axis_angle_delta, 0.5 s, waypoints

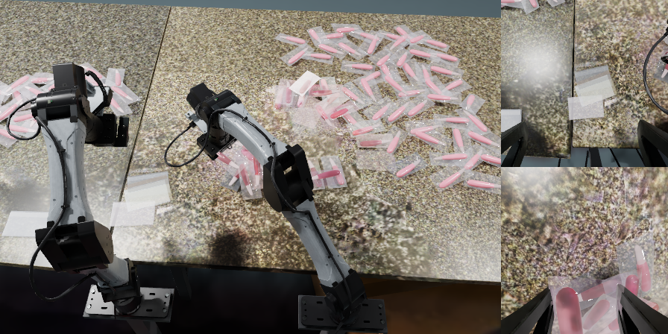R 417 73 98, 25 6 -97, 71 -69 14, 55. L 278 312 305, 46 1 -89, 2 -100 0, 98. Camera -357 -56 1102, 58 3 -81, 5 -100 0

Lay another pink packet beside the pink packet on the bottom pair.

right position: 2.1 -14.8 -0.3; rotation: 0.12 0.23 0.97 32.4; gripper: 4.9
left position: 0.0 0.0 0.0; rotation: -0.09 -0.96 -0.26 0.1
